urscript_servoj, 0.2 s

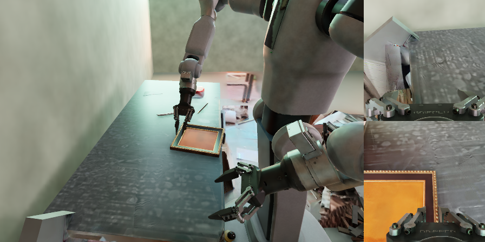R joints 28 35 -115 109 60 4 -9, 363 -107 18, 19 68 -71, 96 -28 0, 22. L joints 132 -70 -73 -137 -31 29 27, 295 334 130, 78 -22 -59, -26 -97 1, 102. Camera 367 689 531, -2 -87 -50, -100 2 0
servoj([0.4822, 0.6076, -2.0104, 1.8944, 1.0479, 0.0767, -0.1630]) # right
rq_move(200) # right
servoj([2.3015, -1.2167, -1.2680, -2.3877, -0.5337, 0.5135, 0.4639]) # left
rq_move(0) # left

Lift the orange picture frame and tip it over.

servoj([0.5044, 0.5938, -2.0112, 1.9117, 1.0502, 0.0601, -0.1729]) # right
rq_move(255) # right
servoj([2.3025, -1.2161, -1.2675, -2.3877, -0.5339, 0.5129, 0.4632]) # left
